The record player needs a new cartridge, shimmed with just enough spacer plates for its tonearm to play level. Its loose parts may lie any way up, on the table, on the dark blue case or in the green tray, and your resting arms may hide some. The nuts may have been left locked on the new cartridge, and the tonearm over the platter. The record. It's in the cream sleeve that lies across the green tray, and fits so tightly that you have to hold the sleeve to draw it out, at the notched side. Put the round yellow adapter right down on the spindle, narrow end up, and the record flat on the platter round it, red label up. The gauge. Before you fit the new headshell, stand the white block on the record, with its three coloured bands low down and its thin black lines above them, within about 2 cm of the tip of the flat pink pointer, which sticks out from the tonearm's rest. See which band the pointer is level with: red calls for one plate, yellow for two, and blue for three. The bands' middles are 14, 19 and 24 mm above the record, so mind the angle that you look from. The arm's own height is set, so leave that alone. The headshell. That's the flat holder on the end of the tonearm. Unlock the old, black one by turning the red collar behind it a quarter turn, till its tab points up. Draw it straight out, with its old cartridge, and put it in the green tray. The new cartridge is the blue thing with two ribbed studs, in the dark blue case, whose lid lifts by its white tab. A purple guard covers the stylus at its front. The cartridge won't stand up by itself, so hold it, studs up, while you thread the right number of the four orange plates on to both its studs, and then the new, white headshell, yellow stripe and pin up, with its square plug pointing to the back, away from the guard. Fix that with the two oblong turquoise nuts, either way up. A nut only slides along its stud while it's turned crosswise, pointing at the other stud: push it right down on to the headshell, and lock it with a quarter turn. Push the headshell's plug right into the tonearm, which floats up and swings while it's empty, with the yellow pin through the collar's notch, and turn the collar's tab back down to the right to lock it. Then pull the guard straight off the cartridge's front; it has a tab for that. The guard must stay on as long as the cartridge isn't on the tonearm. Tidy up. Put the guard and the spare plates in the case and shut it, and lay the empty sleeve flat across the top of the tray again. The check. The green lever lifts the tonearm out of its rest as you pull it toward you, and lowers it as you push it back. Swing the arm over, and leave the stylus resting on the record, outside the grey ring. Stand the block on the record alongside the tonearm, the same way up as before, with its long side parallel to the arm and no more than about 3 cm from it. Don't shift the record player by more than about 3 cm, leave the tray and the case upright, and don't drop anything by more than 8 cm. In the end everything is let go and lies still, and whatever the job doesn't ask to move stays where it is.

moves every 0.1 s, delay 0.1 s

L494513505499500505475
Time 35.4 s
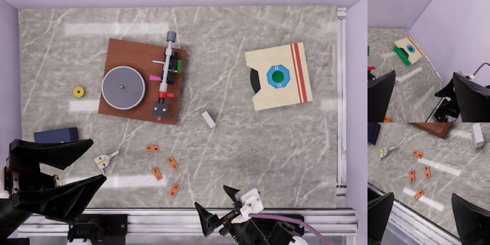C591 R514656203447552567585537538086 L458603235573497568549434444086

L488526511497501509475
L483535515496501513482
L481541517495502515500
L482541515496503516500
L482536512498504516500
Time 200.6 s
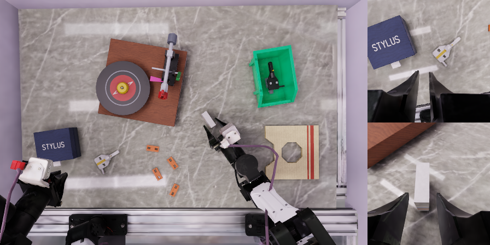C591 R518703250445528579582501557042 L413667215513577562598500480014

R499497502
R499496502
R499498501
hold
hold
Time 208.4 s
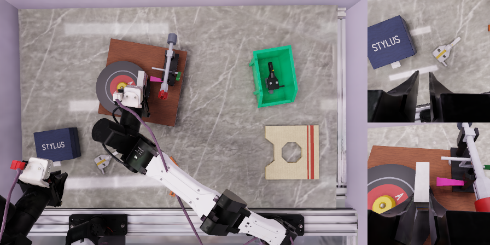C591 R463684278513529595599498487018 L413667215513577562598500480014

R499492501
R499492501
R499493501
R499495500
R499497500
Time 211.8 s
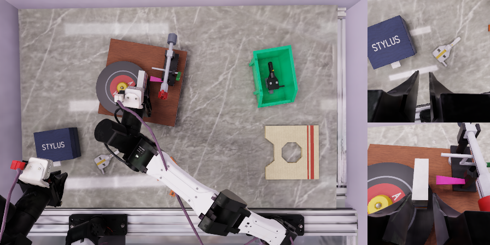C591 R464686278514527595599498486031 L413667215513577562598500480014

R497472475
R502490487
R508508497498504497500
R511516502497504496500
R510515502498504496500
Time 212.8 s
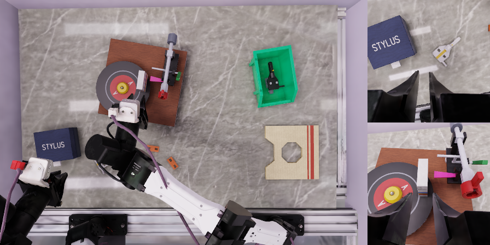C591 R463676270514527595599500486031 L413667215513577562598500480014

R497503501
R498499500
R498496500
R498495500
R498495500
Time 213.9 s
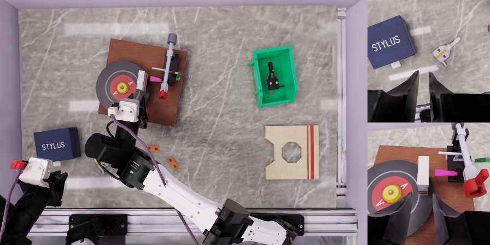C591 R462678270514527595599499486031 L413667215513577562598500480011

R509480481499496500500 L490528495497501523492
R520474474498493500500 L487532495497501527500
R519474475498493500500 L485521498499499522500
R519466476499490504500 L483516501500498521500
R519468478499487507500 L483513502501498520500
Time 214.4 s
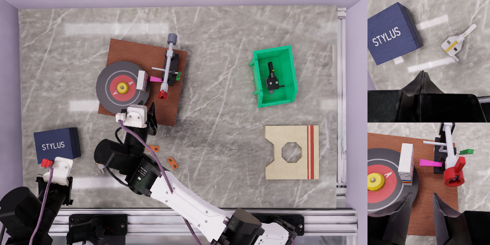C591 R469677265514530594599494488031 L412677212499581558595519475000

R529484472496485503500 L484517501501499522500
R531487472495483502500 L485520499500500522500
R529485474496482503500 L484518500500500523500
R530486476496482503500 L484516501501499523500
R532487477496482503500 L484516501501499523500
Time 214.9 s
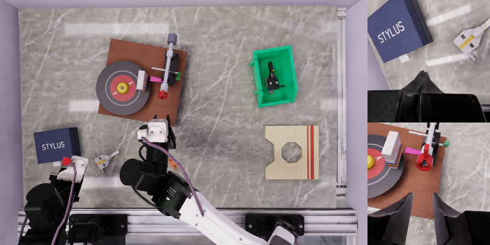C591 R484673253499536593600493504031 L410685211482581556587539472000

R532489476495482503500 L484516501501499523500
R531491474495482502500 L483515500502499523500
R531493473495481502500 L483514501502499523500
R531495472495481501500 L484514500502499524500
R532497472495481500500 L484513501502498524500
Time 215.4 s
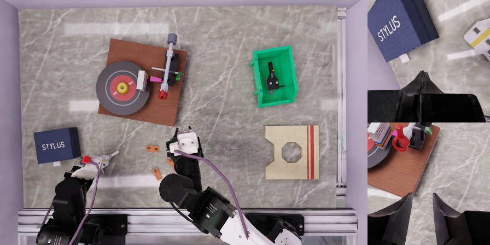C591 R497670245486541590598495518031 L407693210468576556577556468000

R532498472495481500500 L485513501502498524500
R533500470494480499500 L484513500502498524500
R534504469493480498500 L484512499502498524500
R535507467492479496500 L485511500503499524500
R534510465492479496500 L485509501503499523500
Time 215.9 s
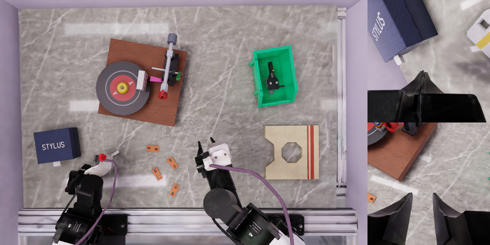C591 R514665236469544584594499535031 L404702209450568554559572464000

R534513464491479495500 L486508501504499523500
R533515463491479495500 L483504506505498520500
R530515465491479495500 L481499510506498516500
R525517467491480495500 L481494513506498513500
R519518469491481495500 L482492513507498510500
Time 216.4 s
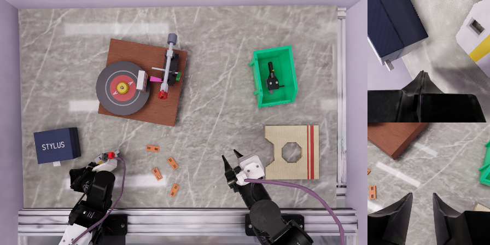C591 R528663228459548577588499547031 L401708209441560554545580461000

R510519474492484495500 L487492509505499509500
R507519477493485496500 L490493504503499508500
R505518479494487497500 L493493501502499506500
R506516481494488498500 L493494498502498506500
R505514483495489499500 L493495496501498505500
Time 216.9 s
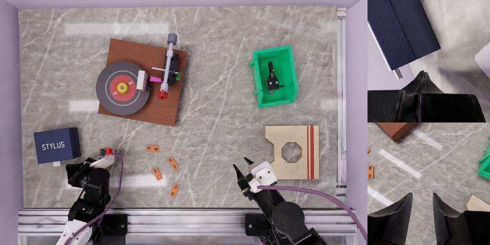C591 R534664223454554570583498556031 L399707213439555557542583464000

R504512484495490499500 L493496495501498505500
R503512485496490499500 L493497495500498505500
R503511485496490499500 L495497496500498503500
R502510486497491500500 L497497499
R500510488497492500500
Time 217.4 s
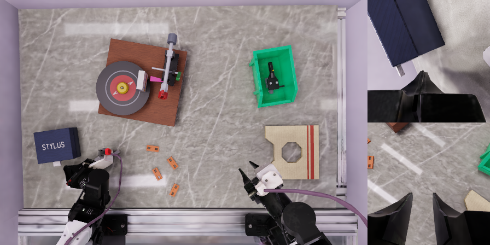C591 R538665220451556567580499559031 L397706212436552556539585465000

R496510489497493500500
R495510491497493500500
R495510492497494501500
R495509493497494501500
R495509493498495501500
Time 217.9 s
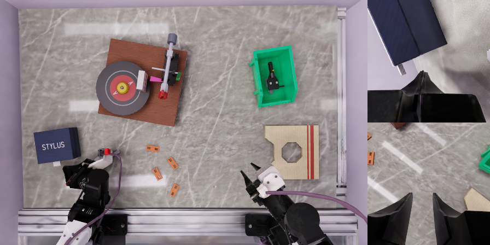C591 R539665219450557565579499562031 L397706212435552556539586466000

R496508494498495501500
R497507496498497500500
R498501499
hold
hold
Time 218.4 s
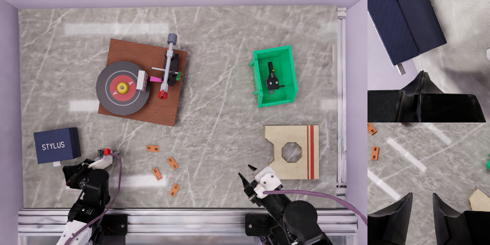C591 R538667217447558562576501565031 L397706212435552556539585465000

L501500501
L501500502
L498502505
L495504509
L492505513
L493504516502502499500
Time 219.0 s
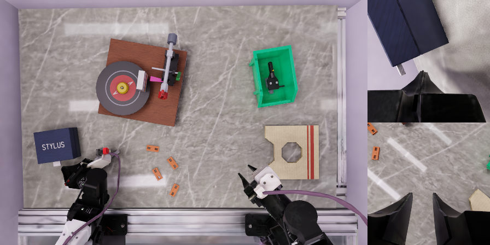C591 R537667217446558561576501565031 L395707212434552554539585465000

L495502517503503498500
L498499517504504498500
L501490513503506498500
L503481511502509498500
L504473510501511497500
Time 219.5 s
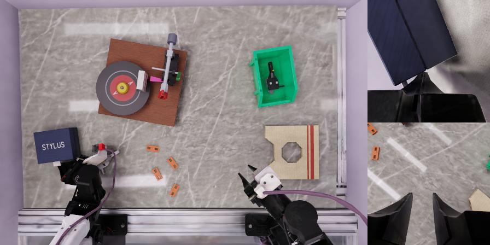C591 R538667217447558561576501565031 L392706215434552554538585465000

L503469509499513497500
L503473509495515497500
L503477509492516498500
L504479511491517498500
L505480515491517498500
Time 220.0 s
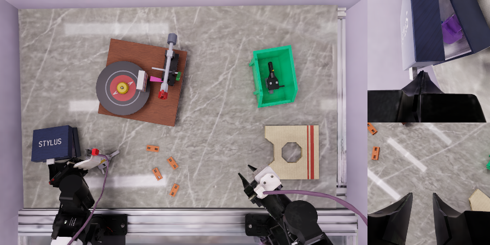C591 R538667217447558561576501565031 L391694217442552563537586464000

L505479519493518498500
L505477523494518498500
L505478526496518498500
L506477529497519497500
L507480532497519497500
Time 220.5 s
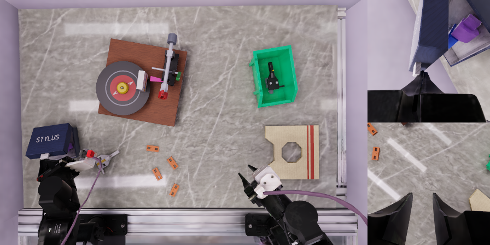C591 R537667217446558562576501565031 L390685222453558566532582452000

L507482534497520497500
L507484537498520497500
L506485538499521497500
L507488539499521497500
L507489540499521497500
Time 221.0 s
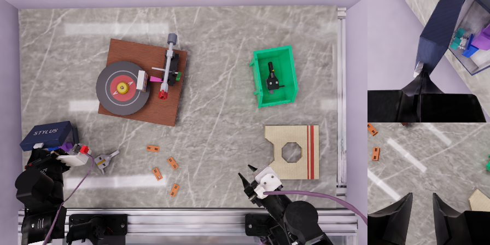C591 R537667217446558562576501565031 L388680232465563570525578443000

L508492541499521497500
L507494542499522497500
L509497532500518498500
L509500529500516497500
L510502526501514497500
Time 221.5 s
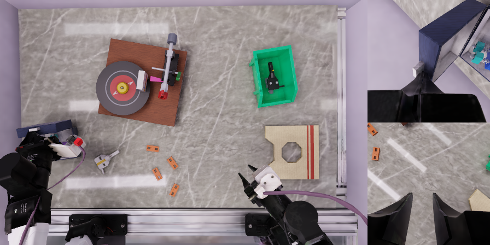C591 R537667217446558562576501565031 L387677243478566572516575436000

L508502527501513497500
L509502522501511497500
L509503519501509497500
L509503517501508497500
L508504518501507496500
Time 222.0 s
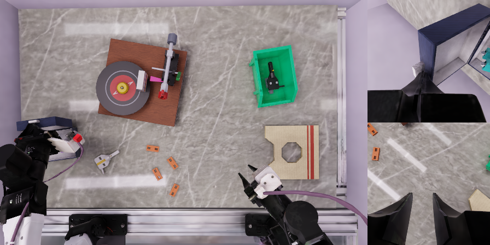C591 R537667217446558562576501565031 L387678249483567572511574433000

L508504518501506496500
L508504518501505496500
L508505517501505496500
L507504514501504497500
L507503511501504497500
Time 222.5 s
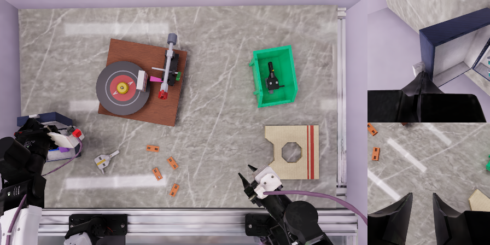C591 R537667217446558562576501565031 L386679252485568572510573432000

L508502509502504497500
L508502508502504497500
L508502508501504497500
L508502508501504497500
L507501507501503497500
L507501505501503498500
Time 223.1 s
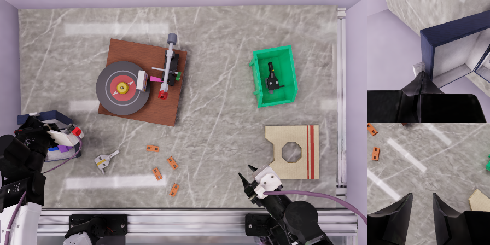C591 R537667217446558562576501565031 L386680254486568572510573432000

L506500503
L504500502
L502499501
hold
hold
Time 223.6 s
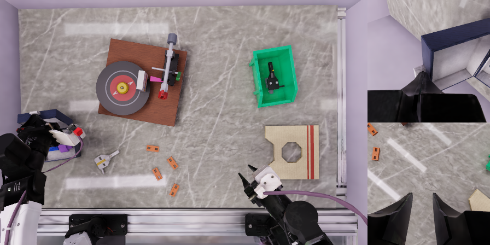C591 R537667217446558562576501565031 L388680255490568573510573433000

hold
L500491496
L500483493
L500475486500496497500
L500467480501492493500
L499476480502487488500
L497492481501482483500
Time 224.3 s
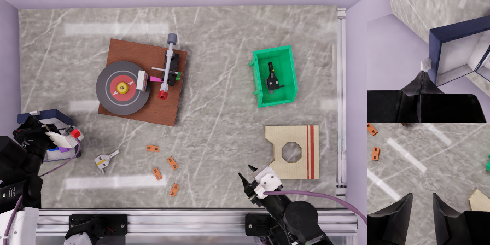C591 R537667217446558562576501565031 L389674253490567573513574434000

L496510482499480479539
L495518484498478477539
L494519485499477477533
L494520486499476477500
L495522486499476476500
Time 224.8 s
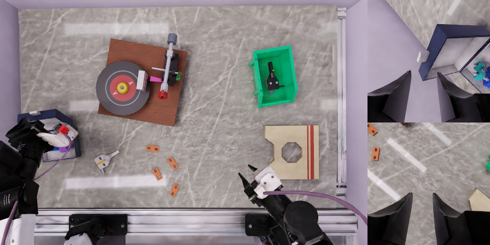C591 R537667217446558562576501565031 L389674249489568572544569442038

L495523486499476476500
L495524485500476476500
L495525485500476476500
L496526485500477477500
L496526486500477477500
